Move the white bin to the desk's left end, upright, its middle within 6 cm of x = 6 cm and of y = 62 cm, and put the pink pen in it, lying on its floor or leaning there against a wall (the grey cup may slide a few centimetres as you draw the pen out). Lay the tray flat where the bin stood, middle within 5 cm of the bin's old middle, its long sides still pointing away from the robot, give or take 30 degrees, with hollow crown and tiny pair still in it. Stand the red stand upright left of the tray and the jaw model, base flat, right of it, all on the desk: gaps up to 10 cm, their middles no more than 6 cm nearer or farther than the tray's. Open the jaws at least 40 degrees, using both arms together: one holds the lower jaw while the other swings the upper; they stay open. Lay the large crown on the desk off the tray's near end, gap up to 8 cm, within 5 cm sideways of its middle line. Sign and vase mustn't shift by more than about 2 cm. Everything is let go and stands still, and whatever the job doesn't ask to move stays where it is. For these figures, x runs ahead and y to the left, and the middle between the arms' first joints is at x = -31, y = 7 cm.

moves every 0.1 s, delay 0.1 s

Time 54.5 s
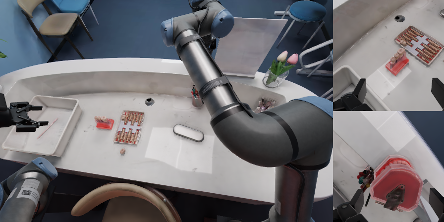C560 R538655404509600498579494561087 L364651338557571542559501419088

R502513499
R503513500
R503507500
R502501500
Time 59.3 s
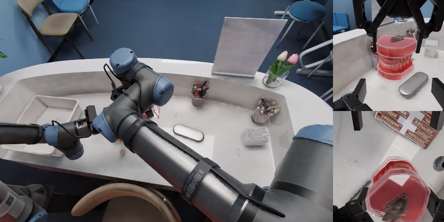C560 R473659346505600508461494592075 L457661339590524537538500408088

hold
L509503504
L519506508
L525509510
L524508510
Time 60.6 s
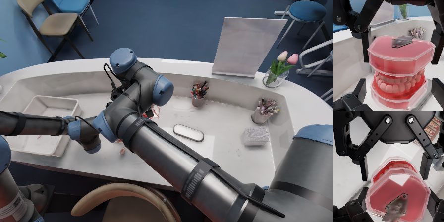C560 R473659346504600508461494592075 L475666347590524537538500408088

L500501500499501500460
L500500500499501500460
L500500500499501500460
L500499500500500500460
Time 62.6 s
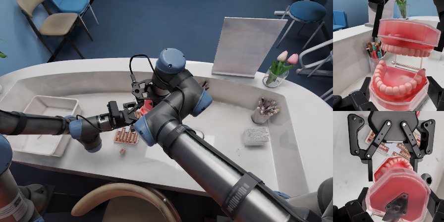C560 R478654346460591511468475591075 L475667346590524536538499407075

R510498499501500522490
R510498499502500521490
R509499499501500518490
R508500499501500516490
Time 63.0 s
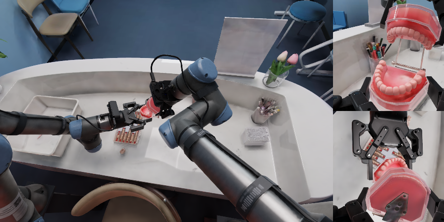C560 R481653345437577513477465591075 L475666346590524536538499407075

R507501500500500513490
R506501500501500511490
R504502500500500506490
R502502500
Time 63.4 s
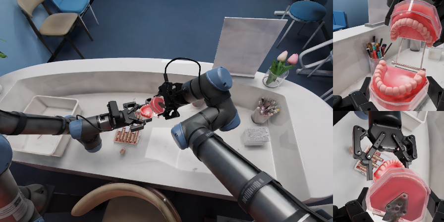C560 R483652345427566514482461590075 L475666346590524536538499407075

R501503500
R501503500
R501503500
R500502500
R500502500
hold
L500500500500500500514
L500499500500500500513
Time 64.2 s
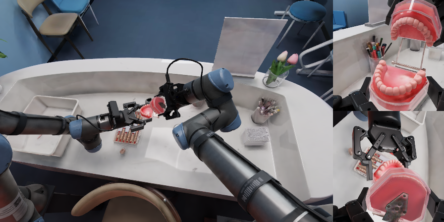C560 R483653345426566513482461590075 L475667346590525536538499407075

L500499500500500500513
L500500500500500500509
L487497495
L474493490
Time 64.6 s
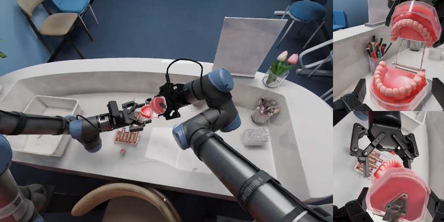C560 R483653345427567513482462591075 L474667346590525536537499407088

L460487485
L456485483
R500515500 L456481483499500504500
R500530500 L460479484497500508500
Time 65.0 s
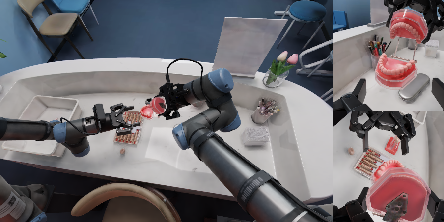C560 R483654345427567513482462591075 L459662340590526536538499407088

R500546500 L466476486496499512500
R500549501 L470476488495499514500
R500553501 L472476490495499515500
R500552501 L472476491494500515500
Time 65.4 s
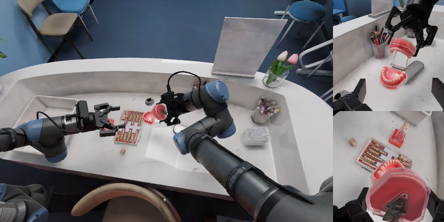C560 R483672345427567513482462591075 L448653335584543534538499408088

R500552500 L474476491495500513500
R500552500 L475476491495500513500
R500549500 L484486495498499508500
R500545500 L493494499499499503500
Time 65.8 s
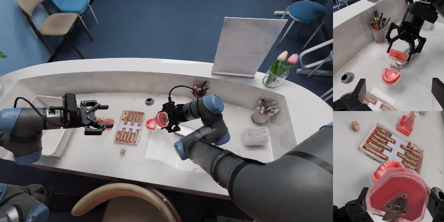C560 R483691345427567513482462591075 L439645331576558531538500407088

R500531500 L499501502
R500519500
R500510500
R500509500
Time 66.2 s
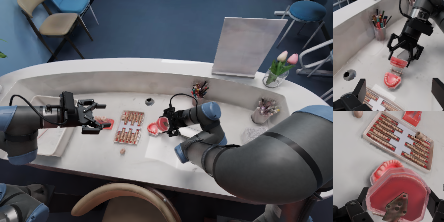C560 R483700345427567513482462591075 L439645332576557531539499408088

R500505501
hold
R500499501500500500514
R500499501500500500513
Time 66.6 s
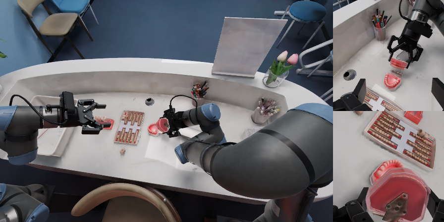C560 R483702345427567513482462591075 L439645332576557531539499408088

R500499501501500500513
R500499501501500500509
hold
hold
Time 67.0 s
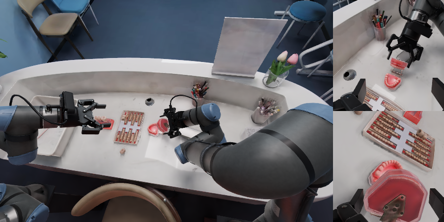C560 R483702346427567514482462590087 L439645332576557531539499408088

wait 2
R508492498
R516485497
R523477496
R523475496
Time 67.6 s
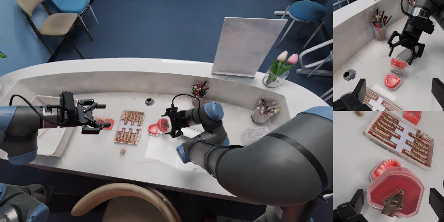C560 R488697345427567513482462590087 L439645332576557531539499408088

R521469496
R520466496
R516458497
R514452498
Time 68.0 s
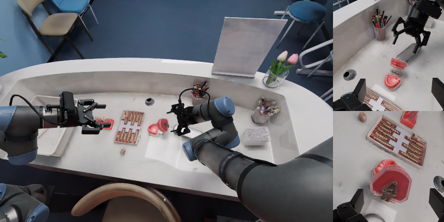C560 R495685343427567513481462591087 L439645332576557531539499408088

R509454499
R507461500
R503479500
R501490501
